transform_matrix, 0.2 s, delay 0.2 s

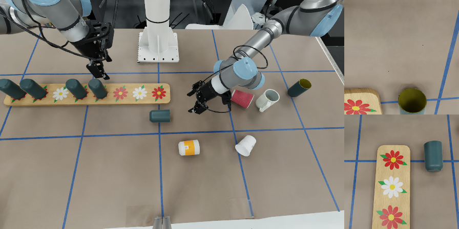R 413 -202 286, 0 23 -97, 100 -1 0, 88. L 495 137 131, 0 -56 -83, 100 -5 3, 88. Camera 856 3 810, -41 7 -91, 6 100 5
right matrix: 0.009 1.000 0.002 0.413 0.974 -0.010 0.226 -0.202 0.226 0.000 -0.974 0.286; gripper: 0.088
left matrix: 0.056 0.998 0.001 0.495 0.828 -0.046 -0.558 0.137 -0.557 0.032 -0.830 0.131; gripper: 0.088

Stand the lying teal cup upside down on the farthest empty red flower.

right matrix: 0.009 1.000 0.002 0.414 0.974 -0.009 0.227 -0.202 0.227 0.000 -0.974 0.286; gripper: 0.087
left matrix: 0.103 0.995 0.015 0.474 0.892 -0.086 -0.443 0.226 -0.440 0.059 -0.896 0.193
